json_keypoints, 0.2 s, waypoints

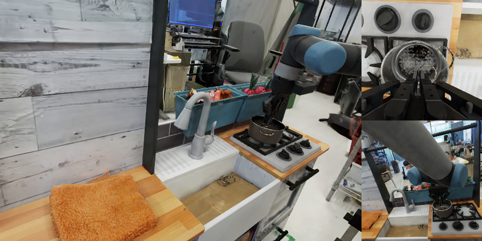R 690 -299 220, 8 0 -100, -5 100 0, 4. Camera 321 395 509, 70 -58 -43, -58 -80 14
{"arm": {"points": [680.3, -299.5, 339.7, 690.9, -311.2, 220.2, 689.8, -287.7, 220.1]}}

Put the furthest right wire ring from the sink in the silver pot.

{"arm": {"points": [686.5, -303.0, 299.9, 694.0, -312.0, 180.1, 693.1, -291.5, 180.2]}}
